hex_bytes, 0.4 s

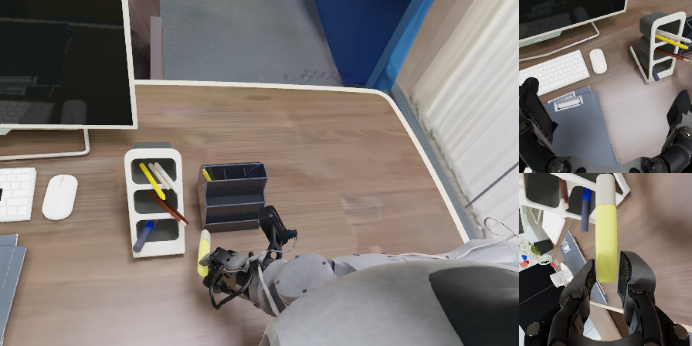R 33 691 292, -56 70 45, 59 71 -38, 24. L -300 470 284, 17 56 81, 98 -3 -19, 121. Camera 835, 14 80 58, 98 -18 0

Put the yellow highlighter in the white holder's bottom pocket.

61969195B82F7E688AFFF800800800800800800000
